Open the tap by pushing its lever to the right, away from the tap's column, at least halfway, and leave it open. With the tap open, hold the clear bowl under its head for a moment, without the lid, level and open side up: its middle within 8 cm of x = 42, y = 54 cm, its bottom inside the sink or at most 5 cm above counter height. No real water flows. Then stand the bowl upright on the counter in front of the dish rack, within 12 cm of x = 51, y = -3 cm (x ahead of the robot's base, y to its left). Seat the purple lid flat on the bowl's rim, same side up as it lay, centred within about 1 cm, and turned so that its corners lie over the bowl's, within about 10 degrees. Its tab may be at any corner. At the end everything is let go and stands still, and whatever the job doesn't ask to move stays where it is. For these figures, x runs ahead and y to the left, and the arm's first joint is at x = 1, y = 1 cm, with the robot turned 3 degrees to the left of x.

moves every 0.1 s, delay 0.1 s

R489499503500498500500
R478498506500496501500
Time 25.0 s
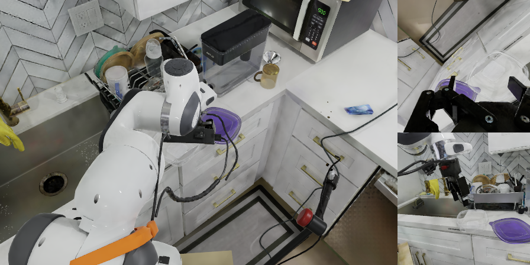C552 R495717409507599513401506510089e458629286

R464496509500494501500
R455495511501492502500
R453494511501492502500
R452493511501492502500
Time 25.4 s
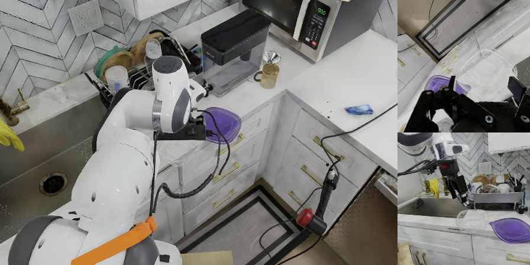C552 R484716412506599514400506502089e459629287

R451492511501493502500
R450491511501493502500
R463492509500496502500
R463491510500495502500
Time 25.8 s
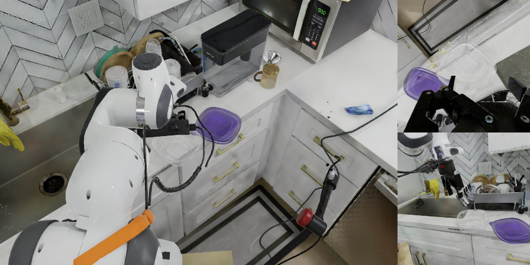C552 R470715415504599515400505493089e459629287

R462491511500495502500
R455491513500494502500
R464493511499495502500
R462494512499495502500
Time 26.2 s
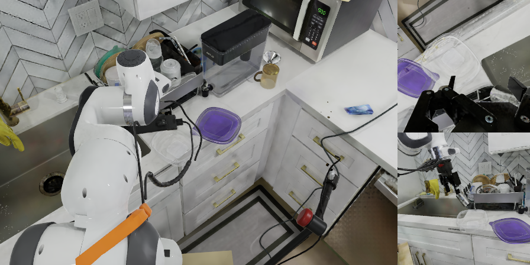C552 R460714417502599516401504486089e460628288

R461494513499495502500
R455493514499494502500
R464493512499496502500
R462493513500496502500
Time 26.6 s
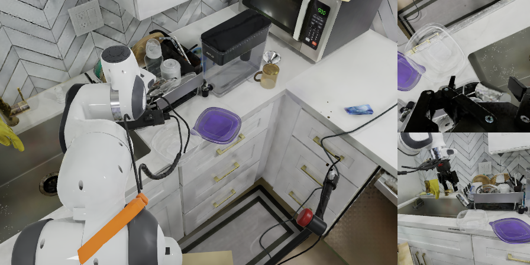C552 R449713420500599516402503479089e460628291

R460494515500495503500
R454493517500494503500
R463495515500495502500
R462495517501495502500
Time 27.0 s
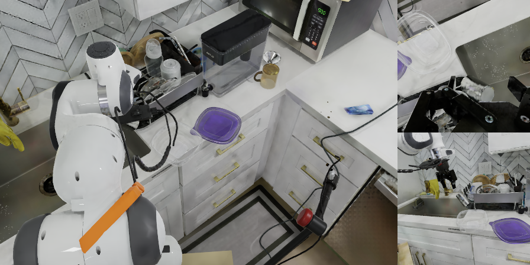C552 R438712423497599516404502472089e460627295

R460496519501495503500
R454495521502494503500
R463496518501496503500
R461496520502495503500
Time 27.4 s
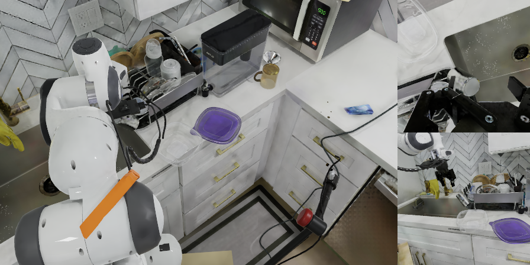C552 R427711426495598517406501466089e459626299

R459496522502495503500
R453496524503494504500
R462497519502495503500
R462498520502495503500
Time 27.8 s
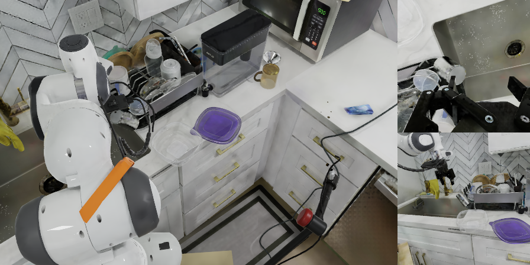C552 R416711430492598519408500461089e457625305

R460498522502494504500
R454497525503493504500
R463497521502495504500
R462498523503494504500
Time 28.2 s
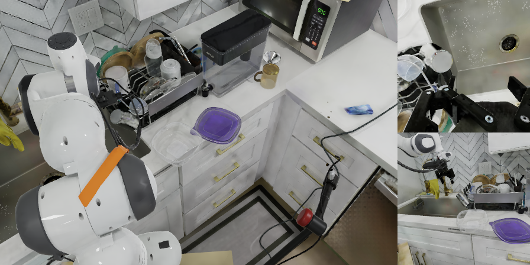C552 R406710435489597521410500456089e455625310

R460498525503494504500
R454498527504492504500
R463499522503493503500
R462500523503493504500
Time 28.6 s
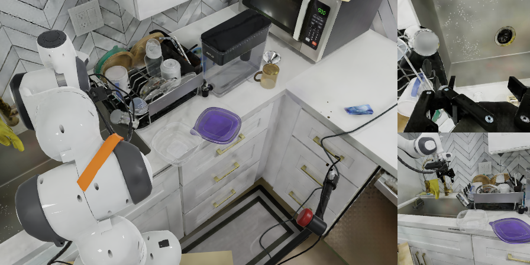C552 R396710440486596524413499451089e453626317

R460500526504493504500
R455499529504492505500
R464499523503493504500
R462500524503493504500
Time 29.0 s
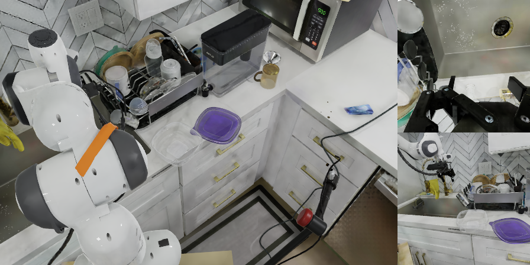C552 R385711445481595526416499446089e450627323

R460500526504493504500
R454499529505492505500
R463499524504493504500
R462500525504493504500
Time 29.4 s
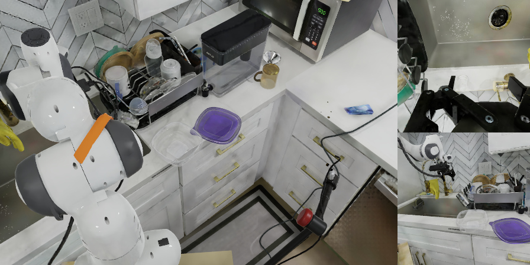C552 R375711451477593529419498441089e447628330

R460500527504493504500
R455500529505492505500
R463500524504493504500
R462501525504493504500
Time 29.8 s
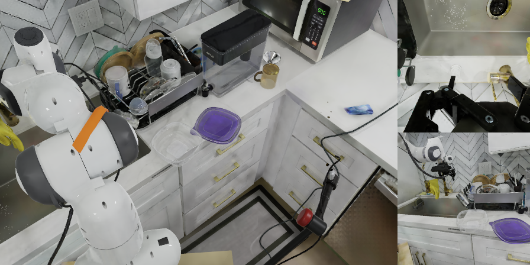C552 R365712456472591531423498437089e444631336

R460500527504493504500
R455499530505492504500
R463499525504493503500
R462503526504493503500
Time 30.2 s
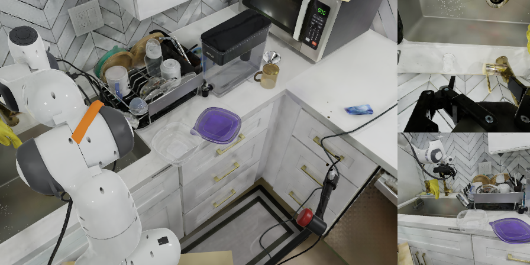C552 R355712462468589532427498432089e441634343

R461506529505493503500
R460506529505493503500
R459513531505494503500
R459519532505494502500
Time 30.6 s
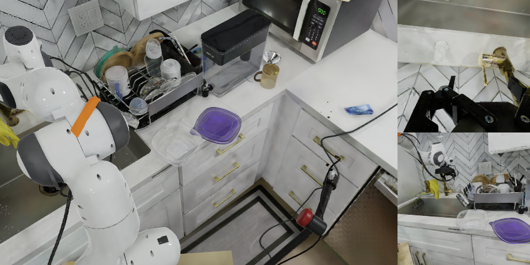C552 R345714467463587533430498428089e437639350

R468517528504495501500
R471521527504496501500
R474521525503497501500
R479516521503497501500
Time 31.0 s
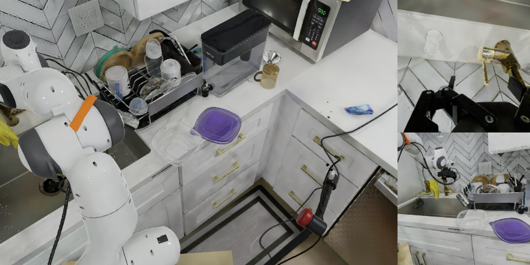C552 R338721473461586533432498426089e432645357

R482516519503498500500
R484515518503498500500
R486514516503498500500
R488512515
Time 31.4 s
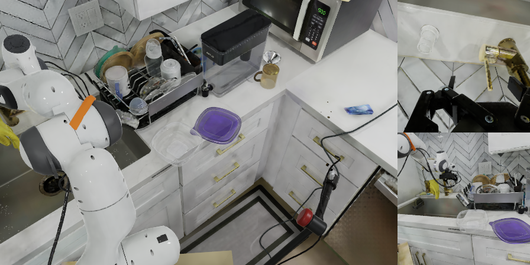C552 R334726475460586533433498426089e430649361

R489511514
R491509513
R491507512
R492507512
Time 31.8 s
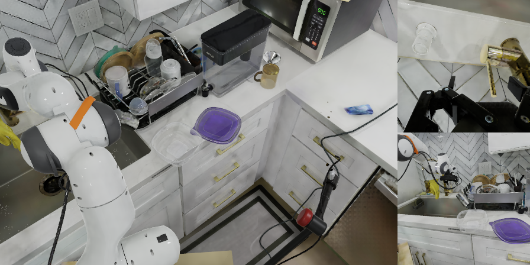C552 R332730477460585533433498425089e428652364

R492507512
R493506511
R495503510
R496501509
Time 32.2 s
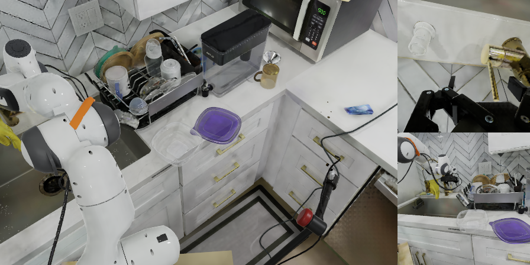C552 R331732478460585533434498425089e428654365

R497500508
R497499508
R497499507
R497500506
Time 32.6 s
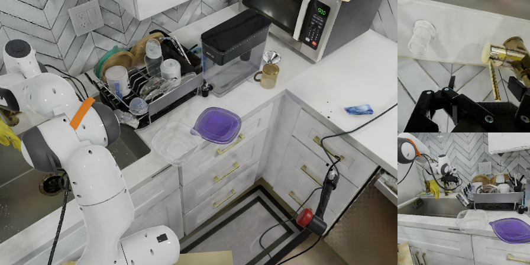C552 R330731479460585534434499425089e427654365

R498501505
R499501503
hold
hold
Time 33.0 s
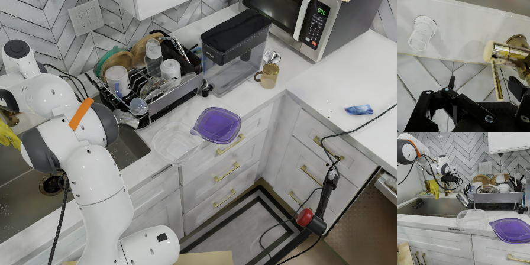C552 R330732480460585535434500425089e426655366

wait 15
R507501503
R512502508
R518503513
R521504515
